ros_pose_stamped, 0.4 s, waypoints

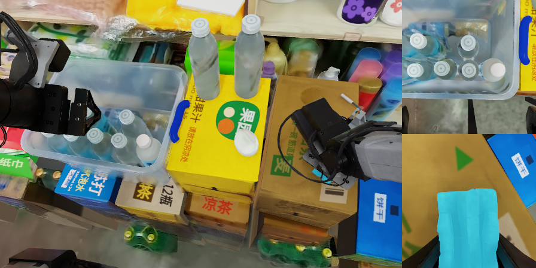R 334 -154 -20, 37 -23 -90, -54 -84 0, 40. L 259 335 209, 46 0 -89, 0 -100 1, 97. Camera 63 30 590, 43 17 -89, 19 -98 -10
right_pose: {position: {x: 0.3337, y: -0.1539, z: -0.0200}, orientation: {x: 0.935, y: -0.275, z: 0.216, w: 0.062}}
right_gripper: {position: 0.0400}
left_pose: {position: {x: 0.2589, y: 0.3349, z: 0.2086}, orientation: {x: 0.972, y: 0.003, z: 0.234, w: 0.002}}
left_gripper: {position: 0.0971}

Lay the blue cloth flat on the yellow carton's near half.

right_pose: {position: {x: 0.3254, y: -0.1541, z: 0.0190}, orientation: {x: 0.939, y: -0.275, z: 0.197, w: 0.063}}
right_gripper: {position: 0.0352}
left_gripper: {position: 0.0982}
